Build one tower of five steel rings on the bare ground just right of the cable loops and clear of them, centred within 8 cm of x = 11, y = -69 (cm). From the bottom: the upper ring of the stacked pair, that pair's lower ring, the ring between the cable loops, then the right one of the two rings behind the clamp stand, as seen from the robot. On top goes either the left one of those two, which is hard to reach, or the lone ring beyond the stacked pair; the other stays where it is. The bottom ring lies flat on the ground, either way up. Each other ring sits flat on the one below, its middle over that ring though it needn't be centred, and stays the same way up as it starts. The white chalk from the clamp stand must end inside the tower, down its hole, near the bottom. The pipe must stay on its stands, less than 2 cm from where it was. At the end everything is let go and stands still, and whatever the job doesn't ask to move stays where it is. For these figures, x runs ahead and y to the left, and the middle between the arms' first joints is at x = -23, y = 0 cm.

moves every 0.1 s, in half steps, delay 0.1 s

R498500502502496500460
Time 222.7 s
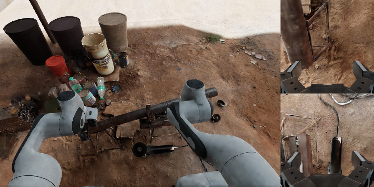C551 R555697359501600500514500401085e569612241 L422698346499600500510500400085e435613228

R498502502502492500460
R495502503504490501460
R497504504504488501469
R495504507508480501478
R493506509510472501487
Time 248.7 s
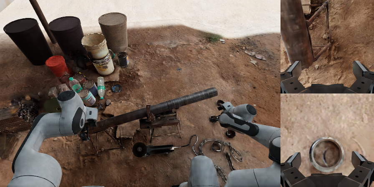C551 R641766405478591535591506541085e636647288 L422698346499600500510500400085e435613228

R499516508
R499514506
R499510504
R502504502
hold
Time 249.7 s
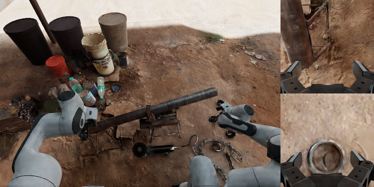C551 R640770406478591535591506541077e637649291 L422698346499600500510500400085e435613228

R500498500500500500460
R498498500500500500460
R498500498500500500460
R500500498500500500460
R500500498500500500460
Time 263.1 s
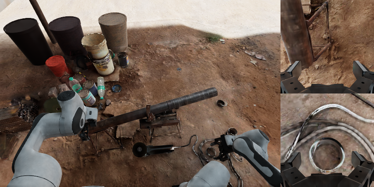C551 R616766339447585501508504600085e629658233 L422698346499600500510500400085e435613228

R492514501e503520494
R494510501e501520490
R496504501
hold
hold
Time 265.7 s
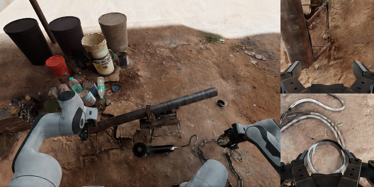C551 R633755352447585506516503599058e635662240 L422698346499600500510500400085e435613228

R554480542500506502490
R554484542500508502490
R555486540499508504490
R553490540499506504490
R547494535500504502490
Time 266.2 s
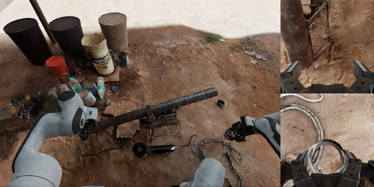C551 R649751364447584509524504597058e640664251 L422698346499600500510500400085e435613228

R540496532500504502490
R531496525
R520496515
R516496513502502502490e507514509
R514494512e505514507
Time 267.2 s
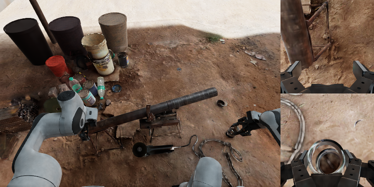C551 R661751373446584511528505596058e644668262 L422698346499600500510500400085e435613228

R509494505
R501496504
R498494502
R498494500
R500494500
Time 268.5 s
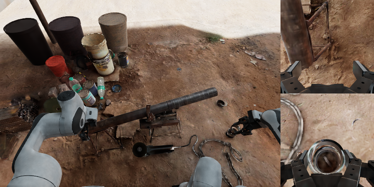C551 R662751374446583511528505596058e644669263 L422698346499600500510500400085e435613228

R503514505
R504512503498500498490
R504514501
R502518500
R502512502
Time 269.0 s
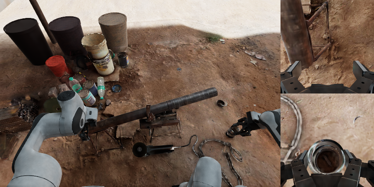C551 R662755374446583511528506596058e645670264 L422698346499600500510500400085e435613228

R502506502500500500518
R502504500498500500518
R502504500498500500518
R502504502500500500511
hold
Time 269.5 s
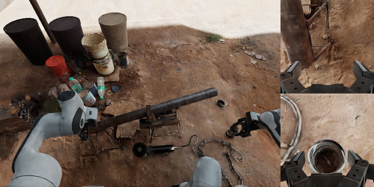C551 R662756374446583511528506596074e645671264 L422698346499600500510500400085e435613228

hold
hold
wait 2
R500478500
R498456502
R472452514500504502510
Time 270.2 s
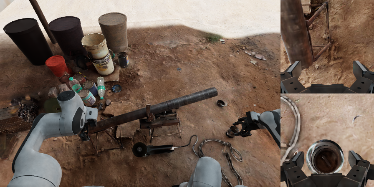C551 R663754375446583511528505596075e645671264 L422698346499600500510500400085e435613228

R448468527501508504510
R443488530503508505507
R447498529503508505500
R445498530503508505500
R436504537505508505500
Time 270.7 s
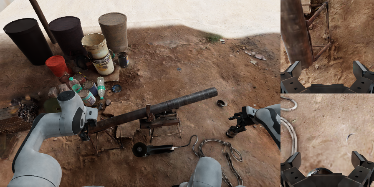C551 R651748382444581516533505594085e644668263 L422698346499600500510500400085e435613228

R436508539505510505500e503522494
R442510534503510505500
R442512534503510505500
R440512536503510505500
R440514538504510503500
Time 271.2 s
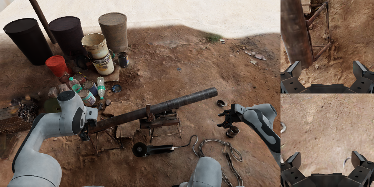C551 R637750391442578523540503592085e645672263 L422698346499600500510500400085e435613228

R440514536504508503500
R442514534505508505500
R442514534505510505500
R442516536503510505500
R440516536503508505500
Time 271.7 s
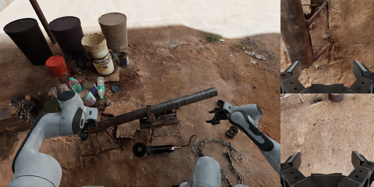C551 R620754401441574531548501588085e646676268 L422698346499600500510500400085e435613228

R442514538503508505500
R444514536503510505500
R440514536503510505500
R442512538504510503500
R442514538504510503500
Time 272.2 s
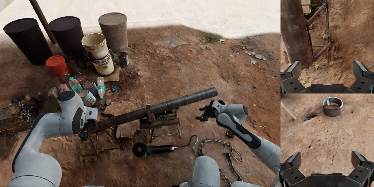C551 R605757410440571537554501584085e647679274 L422698346499600500510500400085e435613228

R444510538503508505500
R444508538503508505500
R445508540503508505500e494496552
R447504543504510503500e492490555
R454500540504508503500
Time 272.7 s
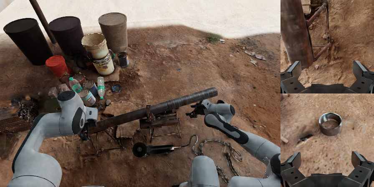C551 R589759422440567545561501580085e646681286 L422698346499600500510500400085e435613228

R465498533502506502500
R476502523
R485500516502504500500
R486498514
R486500512500504502500
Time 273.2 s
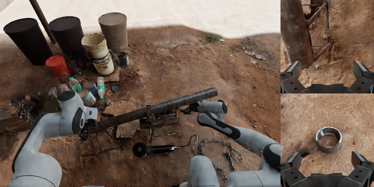C551 R581759429441565548564500577085e645681296 L422698346499600500510500400085e435613228

R486500512
R490498513
R491500509502502500500
R493500509
R491500509e493486517
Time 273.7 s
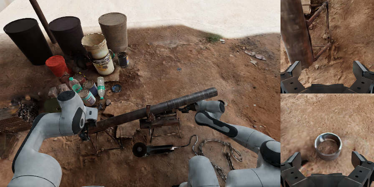C551 R577759432441564550565501576085e644681299 L422698346499600500510500400085e435613228

R491498507e494486515
R497498504
hold
R504502499
hold
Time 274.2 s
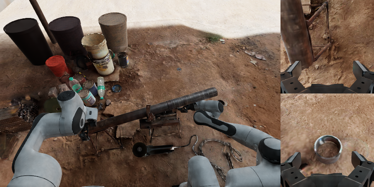C551 R576759433442564550565500576085e643679302 L422698346499600500510500400085e435613228

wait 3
R492510511500502502500
R485522522
R478528529
R480524525
R487516516
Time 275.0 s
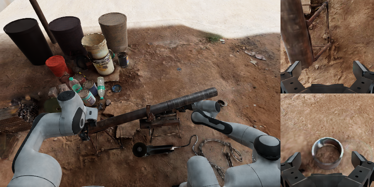C551 R573763437441563550566501575085e642682306 L422698346499600500510500400085e435613228

R495512507
R495510507
R493510509
R493510509
R493512509
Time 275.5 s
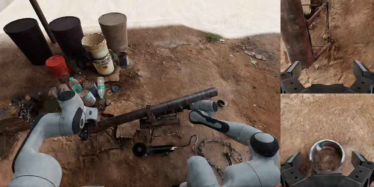C551 R571765439441563550566501575085e640683310 L422698346499600500510500400085e435613228

R493510509
R495508507
R497504504
hold
hold
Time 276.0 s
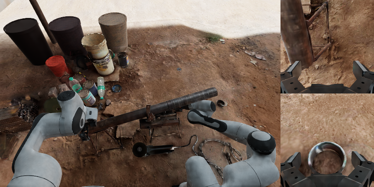C551 R569767440441563550566501575085e639684312 L422698346499600500510500400085e435613228

hold
hold
hold
R500500502500500500460
R498500502500500500460
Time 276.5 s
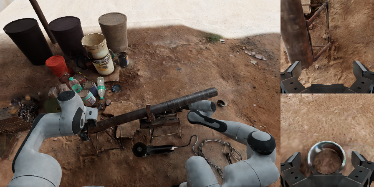C551 R569767440441563550566501575083e639684312 L422698346499600500510500400085e435613228

R498502502500500500460
R500502502500500500460
R502500500500500500460
R500500500500500500460
R500500500500500500460
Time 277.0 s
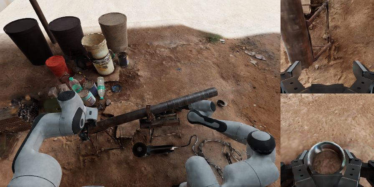C551 R569767440441563550566501575058e639684312 L422698346499600500510500400085e435613228

R511480492500500500460
R523458483
R543454468
R554464462
R558476462
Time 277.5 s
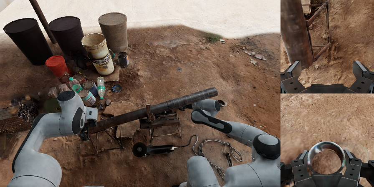C551 R575761437442564551566501575058e642681306 L422698346499600500510500400085e435613228

R530484478
R529486480
R540490476
R564486465500500502490
R545486470
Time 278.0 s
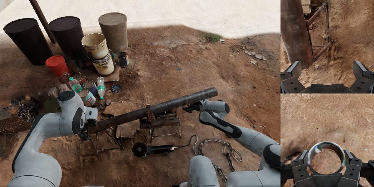C551 R588758430442564551566501575058e645681294 L422698346499600500510500400085e435613228

R532486472
R536486477500498502490
R560484464e503486452
R543486468e502486460
R531486470
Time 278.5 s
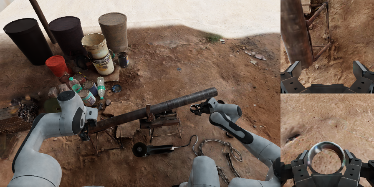C551 R602755422442564551567502575058e647681281 L422698346499600500510500400085e435613228

R532484472498498502490
R558480460
R544484464
R531484468
R530484472
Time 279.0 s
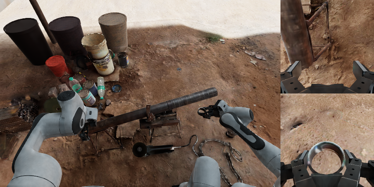C551 R613752414441564550566503575058e647679270 L422698346499600500510500400085e435613228

R555478460
R540482463
R529484468e494484471
R530484472e493482477
R555480460
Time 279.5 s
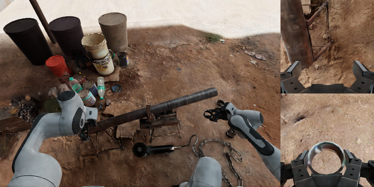C551 R623749406441564550566503575058e646678262 L422698346499600500510500400085e435613228

R540482463498500502490
R531486468
R534486473
R553480459
R538482463
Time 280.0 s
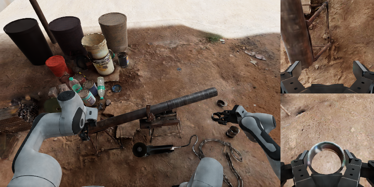C551 R634746398441564549567504574058e644676256 L422698346499600500510500400085e435613228

R531486468
R534490473
R555488460
R538488465
R531492470
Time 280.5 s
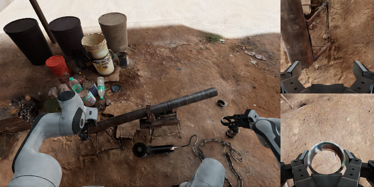C551 R648743387441564549567504574058e642676248 L422698346499600500510500400085e435613228

R532496476500498502490
R543496470
R535494471
R514494486
R511494492
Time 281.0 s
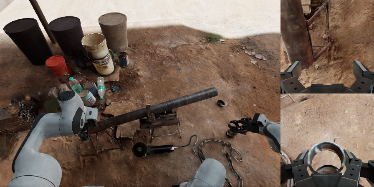C551 R657743379441564549567504575058e640676245 L422698346499600500510500400085e435613228

R514494490
R514494488
R510494489
R507496493e500490502
R507496493e499490504
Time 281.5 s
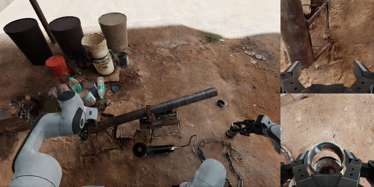C551 R661743377441564549566504575058e640676244 L422698346499600500510500400085e435613228

R509496493
R507496495
R503496496
R498496500
R496496501
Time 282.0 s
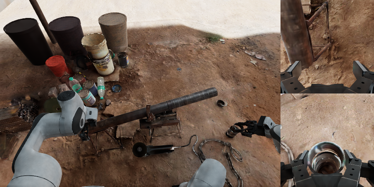C551 R663743375441564549566505575058e640675244 L422698346499600500510500400085e435613228

R496496501
R496496501
R498496502
hold
hold
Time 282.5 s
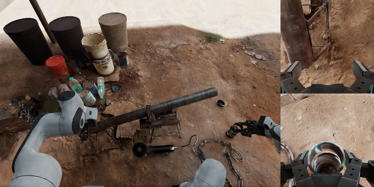C551 R663743375440564549566504575058e640675245 L422698346499600500510500400085e435613228

hold
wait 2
R500510502498500502490
R498518502
R499520504
R501512506
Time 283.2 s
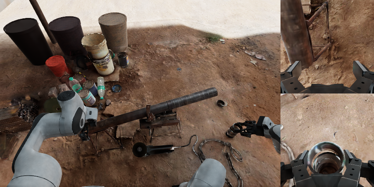C551 R662745375440564548566506575058e640675245 L422698346499600500510500400085e435613228

R502510502
R502514502
R502518502
R502516502
R502508502500500500518
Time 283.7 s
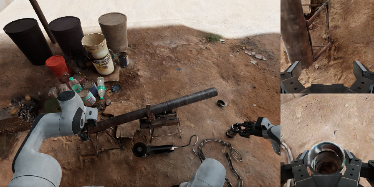C551 R662748376440564548566506575058e641676246 L422698346499600500510500400085e435613228

R504504501500500500518
R502504500500500500518
R502504500500500500511
hold
hold
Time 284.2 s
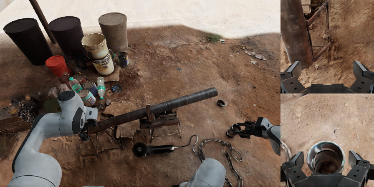C551 R662748375440563548566506575075e641676246 L422698346499600500510500400085e435613228

hold
hold
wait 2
R500478502
R501454504
R506452531496502499510
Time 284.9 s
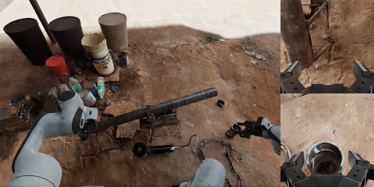C551 R662746376440563548566506575075e641676247 L422698346499600500510500400085e435613228

R508470554494504497510
R506488566496504497507
R508500566496504497500
R516508557494504497500
R517512565494504497500
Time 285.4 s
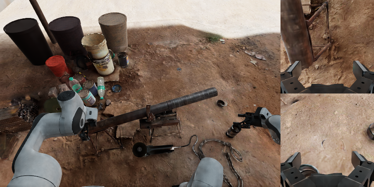C551 R664741390443566548569507572085e644674257 L422698346499600500510500400085e435613228

R512518572494504497500
R514522569494504497500
R515524561496504497500
R515526563496504497500
R513528565494504497500
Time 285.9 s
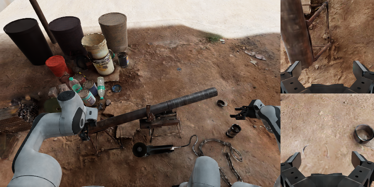C551 R667746407446570546571509570085e646676275 L422698346499600500510500400085e435613228

R514530567494504497500
R516528567494504497500
R515530563496504497500
R513530563496504497500
R514528559494504497500
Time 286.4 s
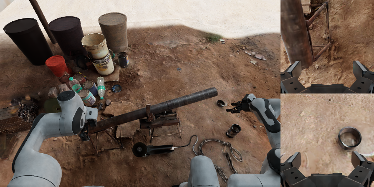C551 R670754424449573545574511567085e645681293 L422698346499600500510500400085e435613228

R514522553494504497500
R512516544
R511512534498502498500
R509512522
R507506519
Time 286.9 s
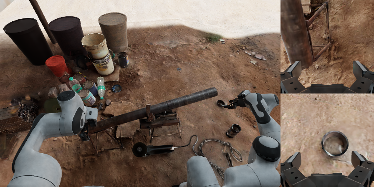C551 R672760435451576544576512564085e641686308 L422698346499600500510500400085e435613228

R506504517500502500500e485496530
R506504517e486494528
R504502517
R504502515498500498500
R504504513
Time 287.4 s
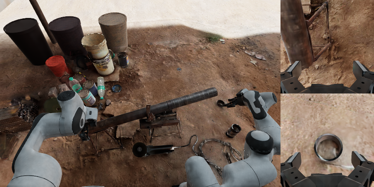C551 R672762439452576543576512563085e638687314 L422698346499600500510500400085e435613228

R504502513
R503500508
R504498503
R504496501
R502496500
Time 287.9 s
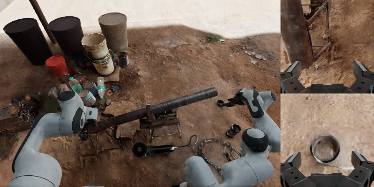C551 R673763441453577543577512563085e636688318 L422698346499600500510500400085e435613228

R500496502
R500496502
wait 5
R492510503
R483522508
R480528513
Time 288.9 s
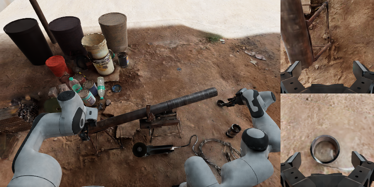C551 R672763442453577543576512564085e636689318 L422698346499600500510500400085e435613228

R486524514
R493518509
R495512505
R495512505e494496511
R495512507e492494513
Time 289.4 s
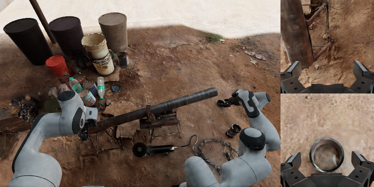C551 R669768444452577543576512563085e635691320 L422698346499600500510500400085e435613228

R495510509
R493510507
R495512503
R498508502
hold
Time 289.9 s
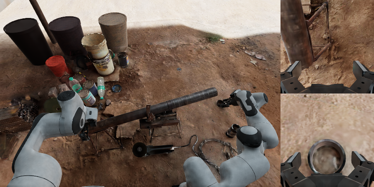C551 R667771445453577543577512563085e633691322 L422698346499600500510500400085e435613228

hold
hold
hold
R500500502500500500460
R500500502500500500460
R500502500500500500460
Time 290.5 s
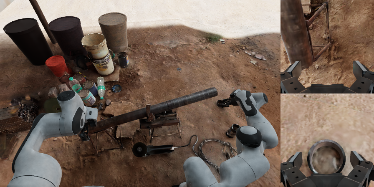C551 R667771446453577543577511563077e633691322 L422698346499600500510500400085e435613228

R500502500500500500460
R500502500500500500460
R500500500500500500460
R500500500500500500460
R499476496500500500460
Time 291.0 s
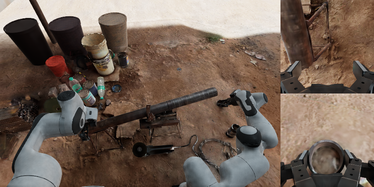C551 R667771446453577543577511563058e633691322 L422698346499600500510500400085e435613228

R499452492
R498428457498500498490
R495426424
R489436397498500498490
R489444395501500496490
